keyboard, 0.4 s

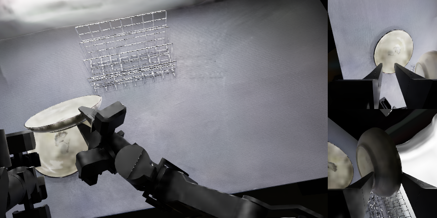R -174 578 195, -75 8 66, 27 -87 40, 44. L -271 625 91, -6 93 36, -20 -36 91, 22. Camera 757, 0 94 35, 100 0 0

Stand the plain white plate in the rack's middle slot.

R> d12 r16 w9 k2 e1 l3 x44 L> d3 f9 s3 i1 x1
